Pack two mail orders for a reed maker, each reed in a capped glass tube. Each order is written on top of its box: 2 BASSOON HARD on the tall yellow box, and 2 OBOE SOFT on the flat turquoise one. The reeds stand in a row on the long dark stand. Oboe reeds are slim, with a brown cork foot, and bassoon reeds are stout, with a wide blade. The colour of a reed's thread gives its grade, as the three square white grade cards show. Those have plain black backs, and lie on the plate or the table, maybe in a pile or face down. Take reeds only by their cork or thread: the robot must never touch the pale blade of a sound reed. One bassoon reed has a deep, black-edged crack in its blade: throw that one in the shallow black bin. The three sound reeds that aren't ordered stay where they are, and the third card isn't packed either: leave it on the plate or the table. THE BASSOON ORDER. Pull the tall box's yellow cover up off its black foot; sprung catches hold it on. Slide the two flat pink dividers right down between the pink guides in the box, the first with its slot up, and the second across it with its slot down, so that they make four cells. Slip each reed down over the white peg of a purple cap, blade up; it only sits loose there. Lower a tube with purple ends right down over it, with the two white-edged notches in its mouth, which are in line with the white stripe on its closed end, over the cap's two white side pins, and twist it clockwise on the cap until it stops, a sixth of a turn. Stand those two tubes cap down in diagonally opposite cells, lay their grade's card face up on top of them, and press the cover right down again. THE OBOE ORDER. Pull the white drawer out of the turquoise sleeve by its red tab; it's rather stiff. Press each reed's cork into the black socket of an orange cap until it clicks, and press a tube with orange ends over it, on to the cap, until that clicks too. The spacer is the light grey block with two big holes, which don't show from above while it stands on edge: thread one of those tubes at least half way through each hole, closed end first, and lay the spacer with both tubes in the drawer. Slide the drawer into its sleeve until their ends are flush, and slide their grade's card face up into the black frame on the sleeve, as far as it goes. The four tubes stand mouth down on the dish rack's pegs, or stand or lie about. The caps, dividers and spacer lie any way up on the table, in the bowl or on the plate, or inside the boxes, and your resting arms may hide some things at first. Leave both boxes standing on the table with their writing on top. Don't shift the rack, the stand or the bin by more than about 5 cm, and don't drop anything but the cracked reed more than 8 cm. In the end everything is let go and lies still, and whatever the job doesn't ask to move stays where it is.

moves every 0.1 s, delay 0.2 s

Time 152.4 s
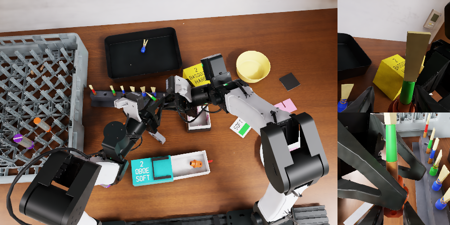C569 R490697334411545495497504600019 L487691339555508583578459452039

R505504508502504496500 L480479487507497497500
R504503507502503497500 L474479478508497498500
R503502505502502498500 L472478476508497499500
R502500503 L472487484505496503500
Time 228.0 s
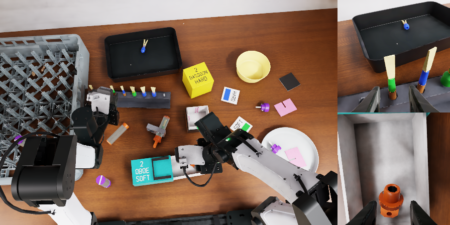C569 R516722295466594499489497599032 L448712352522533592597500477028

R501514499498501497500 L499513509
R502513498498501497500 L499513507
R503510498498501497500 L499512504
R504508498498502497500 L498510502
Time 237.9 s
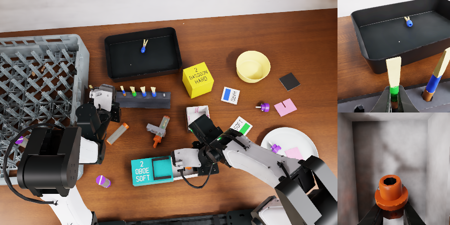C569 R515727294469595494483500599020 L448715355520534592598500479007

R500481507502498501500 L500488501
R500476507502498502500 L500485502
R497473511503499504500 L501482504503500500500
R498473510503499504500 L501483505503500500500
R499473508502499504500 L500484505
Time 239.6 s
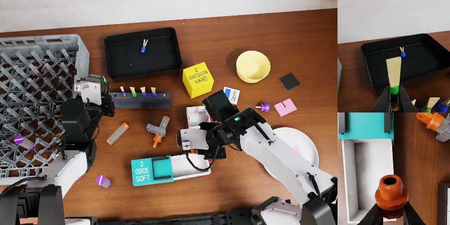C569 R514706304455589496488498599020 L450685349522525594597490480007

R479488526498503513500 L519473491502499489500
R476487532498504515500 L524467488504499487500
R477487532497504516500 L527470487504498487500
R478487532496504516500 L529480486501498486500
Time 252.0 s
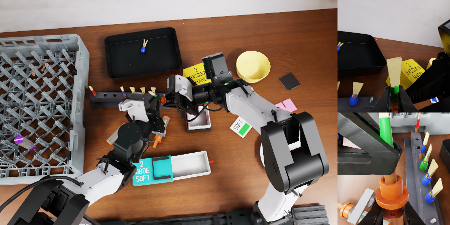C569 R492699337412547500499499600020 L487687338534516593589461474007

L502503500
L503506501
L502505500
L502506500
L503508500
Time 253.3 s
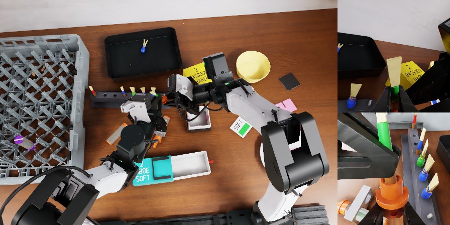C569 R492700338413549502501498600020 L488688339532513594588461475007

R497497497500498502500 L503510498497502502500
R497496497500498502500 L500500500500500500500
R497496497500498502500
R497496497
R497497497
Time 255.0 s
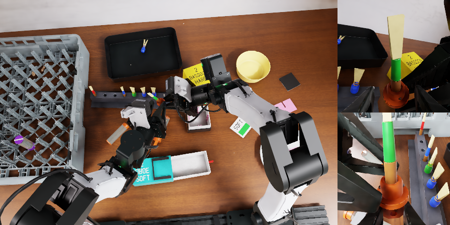C569 R491699336412547498497499600020 L487691332534516592589461474039

R501498502 L478503495499498513500
R501498502 L479506505498499517500
R500498501 L479505510499501519500
R500498501 L482505510498503520500
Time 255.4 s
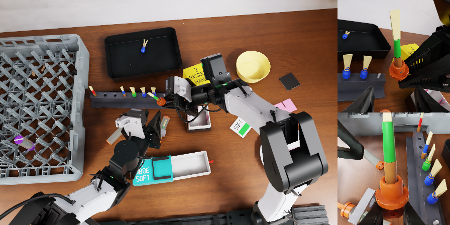C569 R491699336412548499498499600020 L481693327531524592592469477039

R500498501 L485503510498505520500
R500498501 L485498512499507519500
L484496513499508518500
L483496512498509518500
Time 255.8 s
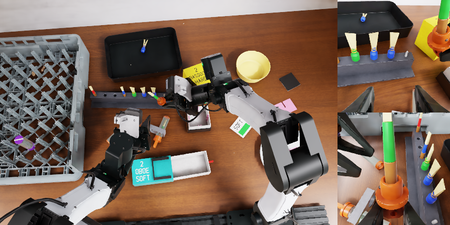C569 R491699337412548500498498600020 L474703328526542587597488478039

L484496510497510517500
L482492511497511516500
L480489512497512516500
L478483513498513514500
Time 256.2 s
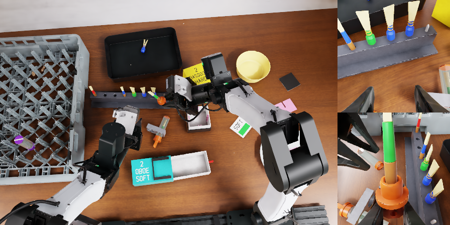C569 R491699337412548500498498600020 L466709328522559578596503472039

L477480513498515513500
L474475512499517512500
L473472511499518510500
L474473504499519508500
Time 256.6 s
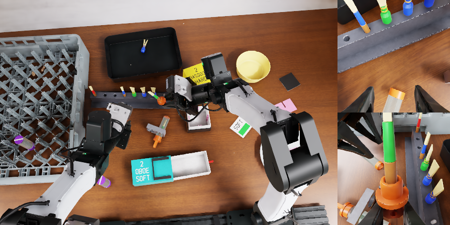C569 R491699337412548499498498600020 L456711328519572566592511461039

L476475499498520506500
L484487489496520503500
L491493487496518501500
L496499486496515500500
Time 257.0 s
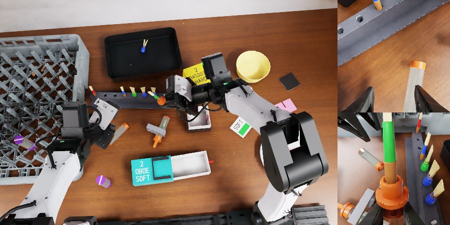C569 R491699337412548499498499600020 L446709323523582552585509448039

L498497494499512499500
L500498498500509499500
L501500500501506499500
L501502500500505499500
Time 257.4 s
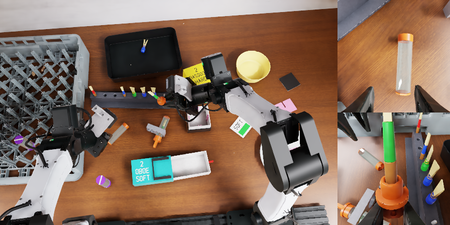C569 R491699337412548499498499600020 L445712317529586542578504438039

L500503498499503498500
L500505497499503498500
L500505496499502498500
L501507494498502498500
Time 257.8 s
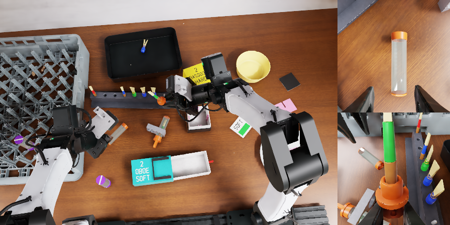C569 R491699337412548499498499600020 L445714316530586540576504435039

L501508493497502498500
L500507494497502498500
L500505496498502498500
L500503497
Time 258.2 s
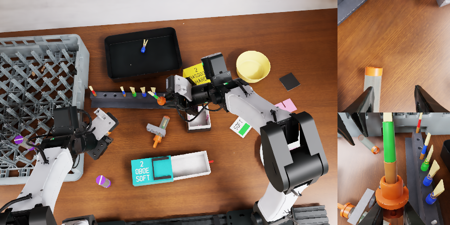C569 R491699337412548499498499600020 L446716315531587538575502434039

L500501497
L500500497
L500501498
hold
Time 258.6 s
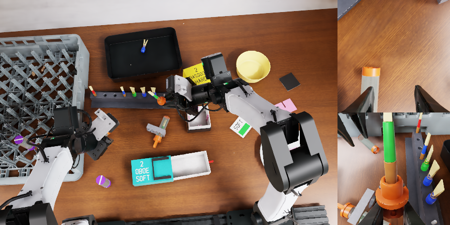C569 R491699337412548499498499600020 L446716315532587537575501434039

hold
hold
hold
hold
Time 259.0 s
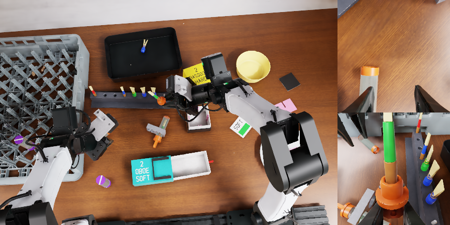C569 R491699337412548499498499600020 L446716314533587537574500433039

L498501501494500505500
L495501503489499509500
L495489518490500514500
L496475533494501517500
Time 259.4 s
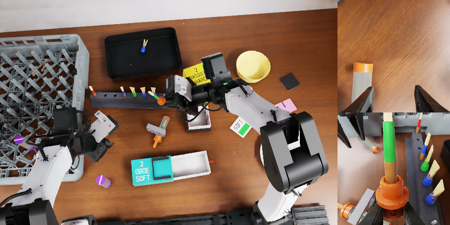C569 R491699337412548499498499600020 L446719311533591527574493433039

L497470535495501518500
L497470533495500519500
L495474527495500521500
L493478524495500521500
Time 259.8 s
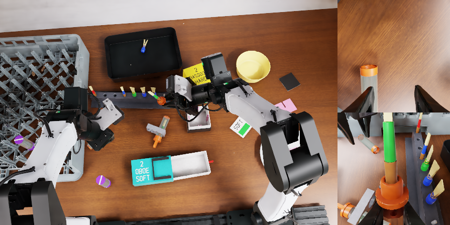C569 R491699337412548499498499600020 L447712317521597513571494429039

L484491514492500522500
L478501507491500522500
L480504505494500518500
L483504506498500514500
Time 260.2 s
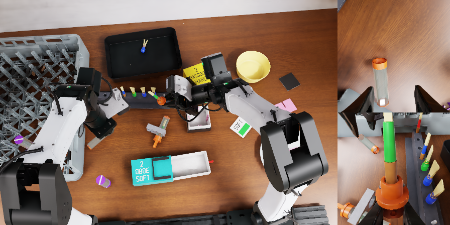C569 R491699337412548499498499600020 L445710319504600498569496428039

L486502508500499510500
L488503506500499509500
L489504506500499508500
L490503505500500507500
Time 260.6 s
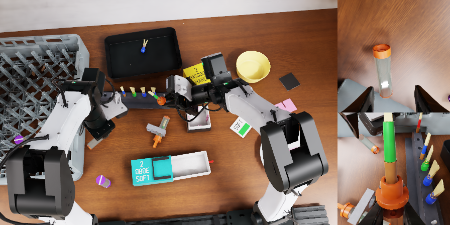C569 R491699337412548499498499600020 L442713318496600492569497427039

L491503505500500507500
L490504504500500506500
L490504503500499506500
L490504503500499506500
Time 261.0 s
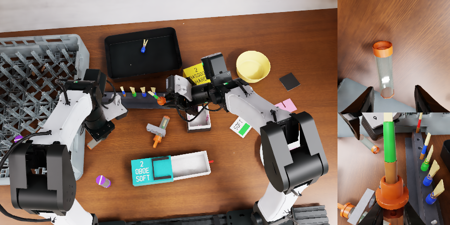C569 R491699337412548499498499600020 L440715317493599489569497427039

L491503502500500506500
L492502502500500505500
L493500503501500504500
L493500503501500504500
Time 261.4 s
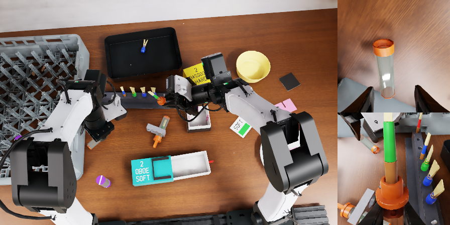C569 R491699337412548499498499600020 L440716317492599488569497427039

L494500503501500504500
L494500503501500504500
L495500502501500504500
L497500502
L498500502
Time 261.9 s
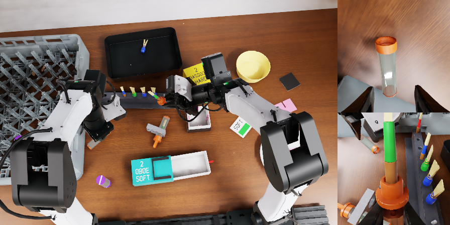C569 R491699337412548499498499600020 L438716317490599488569498427039

hold
hold
hold
hold
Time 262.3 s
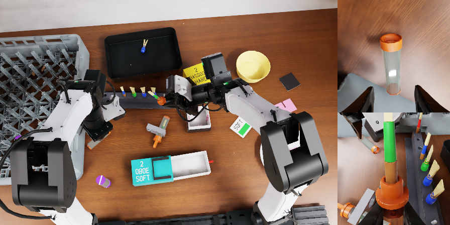C569 R491699337412548499498499600020 L438716317488599489569500427039

L501503500
L500506500
L499508498
L498509497
L498507497
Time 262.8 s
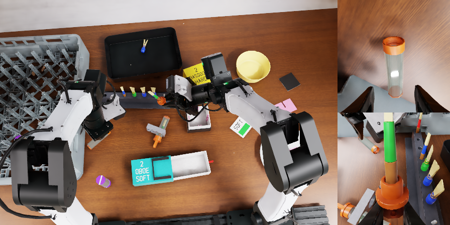C569 R491699337412548499498499600020 L438718318488599490569501427039

L498507497
L497508498
L496509498
L496509497
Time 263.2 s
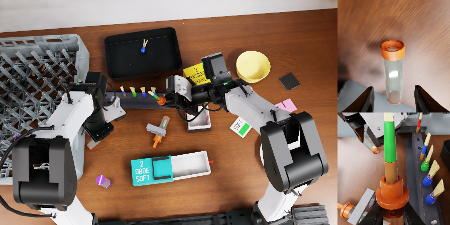C569 R491699337412548499498499600020 L438720318488599490569501427039

L496509496
L497509496
L497509497
L497508497
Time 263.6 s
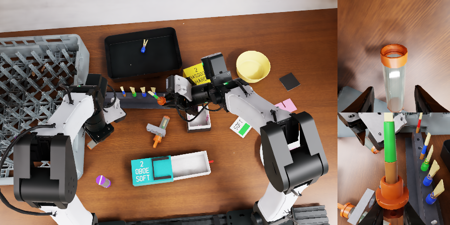C569 R491699337412548499498499600020 L437723318488599490569501428039

L496508496
L496509496
L497509496
L497507496
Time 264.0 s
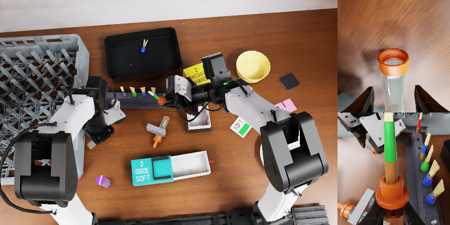C569 R491699337412548499498499600020 L437726317488599490569501428039

L498504497
L498502498
L498501498
L498501498
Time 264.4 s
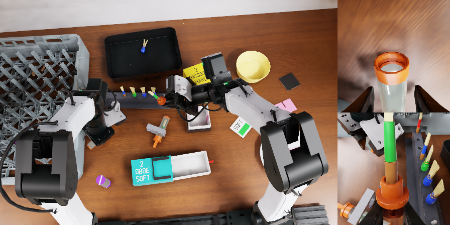C569 R491699337412548499498499600020 L437727317488599489569501428039

L498501498
L498501499
hold
hold
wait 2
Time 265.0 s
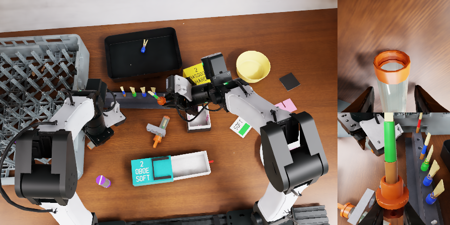C569 R491699337412548499498499600020 L436727316488599489569500427039

L500500500500500500461
L500500500500500500461
L500500500500500500481
L500500500500500500481
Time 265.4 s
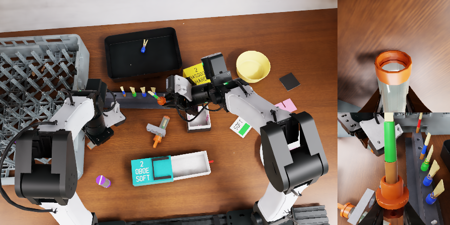C569 R491699337412548499498499600020 L436727316488599489569500427021

L500500500500500500480
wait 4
R501500492506498502500 L501486504502500499490
R503499485511496504500 L502472508504500499490
R509499472514494505500 L511463506506498496490
R513493465517492507500 L521454508509496493490
R514489464519492507500 L528454499509493490490
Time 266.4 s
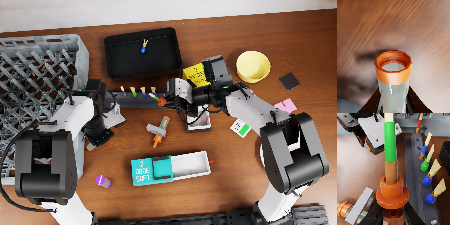C569 R492701334411546501497492600020 L436725314488598485569498427021

R513490465518492507500 L533460491507489488490
R510493469515493506500 L532468488505489488490
R509496470515493506500 L534470484503487486490
R509497468516493506500 L536470479501485484490
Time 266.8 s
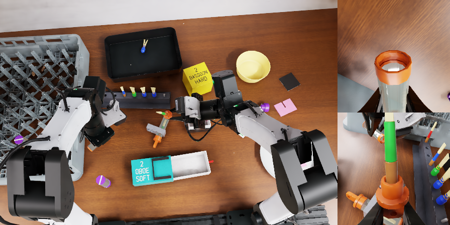C569 R496699325408540503492475597020 L442714312495599490573496432021

R508498472513494504500 L532474482501487486490
R506498473514493504500 L535473482501487485490
R504498474517493505500 L537473478499486484490
R503499477514494504500 L532477481499488486490
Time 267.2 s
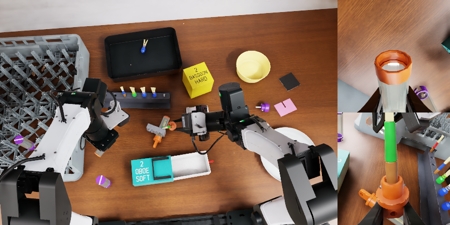C569 R499699318406535503489462592020 L449708306507599489580488441021

R501500478513494504500 L533475481499487485490
R499500479515494504500 L535474477497486484490
R499501480512494503500 L531476479497488486490
R496501481512494503500 L533474478496488485490
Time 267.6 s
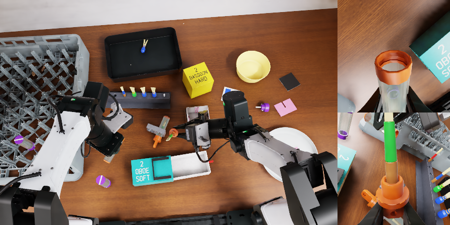C569 R499699313405530505488447584020 L457703300520597488584477451021

R492499482516493504500 L535473474494487484490
R493501482512493503500 L530477478495489486490
R492504482511493502500 L531475477494488485490
R490503483514493502500 L533474473491487484490
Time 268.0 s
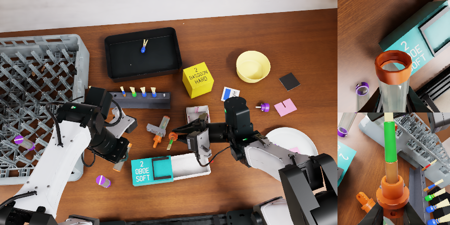C569 R498698311403526505487435575020 L464697294532594487585466461021

R492506484510494501500 L528477477492490486490
R493508483510495501500 L529475476491489485490
R493507483512494502500 L531474472489488484490
R494507477514494503500 L534471467486488483490
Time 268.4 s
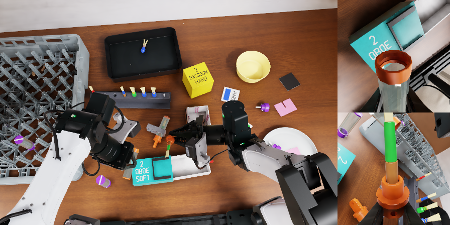C569 R496696309402521503486424564020 L471692288543589484585454472021

R497507474514494503500 L534468466485487482490
R499508478508495501500 L533470466482488482490
R499508485503497499500 L531471465480488482490
R499507489 L530474465478489483490
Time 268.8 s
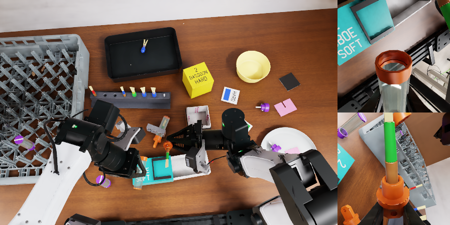C569 R495696305401516502487415551020 L479686280556580480580441487021

R499506489 L529475465476490483490
R499506489 L528477465474491483490
R499506490 L526479466473492483490
R500504493 L524479470473493484490
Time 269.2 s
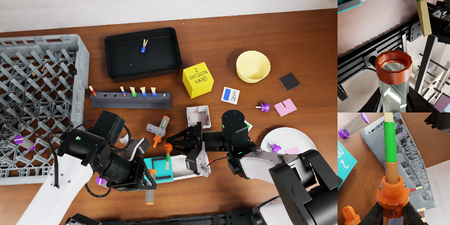C569 R494696304401517501486415550020 L486683270568567469572431509021

R500502497 L522478474473494485490
L520482484477495488490
L519486493481496490490
L513489500487497493490
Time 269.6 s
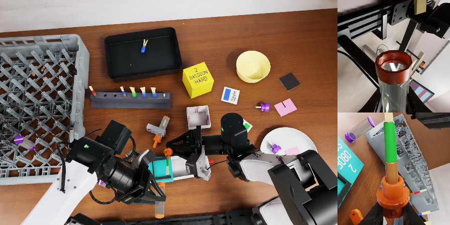C569 R494697302401517499485414550020 L492681264577551461563428530021

L508491502491498496490
L505491503495499496490
L505491505498500496490
L505491507500500496490
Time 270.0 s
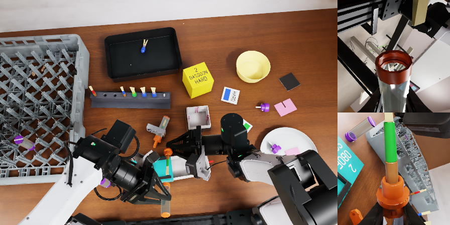C569 R494698302401517500485414549020 L495682265579546458561430538021

L505489509502500496490
L505488510503500495490
L504487508503500495490
L504487506503500495490
